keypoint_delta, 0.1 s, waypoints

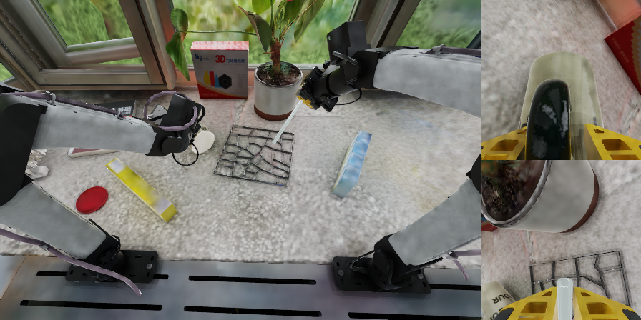R 179 377 510, -27 74 62, 77 56 -32, 9. L -183 468 477, -17 58 79, 60 -58 55, 31. Camera 560, -1 80 60, 100 1 0

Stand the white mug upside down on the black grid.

R499500500506504497495496502 L475480510573533469577531479
